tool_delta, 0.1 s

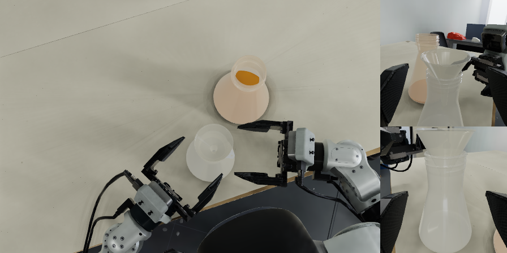R 87 834 154, -100 0 9, 9 2 100, 73. L 13 790 130, 71 -17 68, 69 -1 -72, 78. Camera 933, 0 97 23, 100 0 0

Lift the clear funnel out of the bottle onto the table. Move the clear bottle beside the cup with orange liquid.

R497499525501499500495 L497501523500498500502
